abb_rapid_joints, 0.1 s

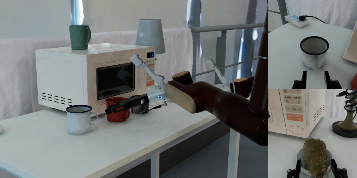R joints 9 40 -29 -73 42 -16 8, 578 -296 35, 94 31 -17, 32 -95 1, 65. L joints -7 9 25 -97 -27 18 58, 550 252 85, 82 46 -35, 48 -88 0, 39. Camera -225 1095 407, 61 -76 -21, -78 -62 0
T_ROB_R: MoveAbsJ [9.2,40.0,-29.0,-73.0,41.8,-15.6,7.5], vmax, fine, tool0;
T_ROB_R: g_MoveTo 65.0;
T_ROB_L: MoveAbsJ [-7.1,9.1,25.0,-96.7,-26.7,18.2,58.5], vmax, fine, tool0;
T_ROB_L: g_MoveTo 39.2;

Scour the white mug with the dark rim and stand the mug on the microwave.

T_ROB_R: g_MoveTo 66.2;
T_ROB_L: MoveAbsJ [-7.5,9.4,24.8,-95.5,-26.9,17.2,57.9], vmax, fine, tool0;
T_ROB_L: g_MoveTo 39.6;
